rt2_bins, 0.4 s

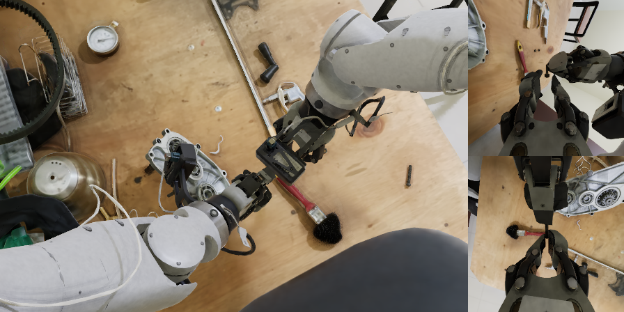R 360 -139 146, -20 53 -82, 94 35 -1, 4. L 343 -97 170, 26 -74 -62, 21 -58 78, 16. Camera 194 28 1017, 23 -11 -97, -44 -90 0

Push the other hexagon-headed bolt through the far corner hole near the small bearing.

0 128 128 128 128 128 128 255 130 123 124 128 128 128 222
